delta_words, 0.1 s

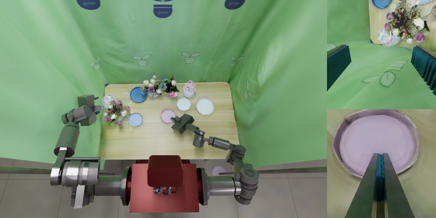R 83 1225 401, -52 69 50, 70 0 72, 0. L -372 903 378, 1 83 55, 2 55 -83, 74. Camera 1246, 1 93 37, 100 -1 0

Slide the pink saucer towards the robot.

R right 8 down 1 near 6 tipnear 1 tipright 1 L left 1 up 2 away 1
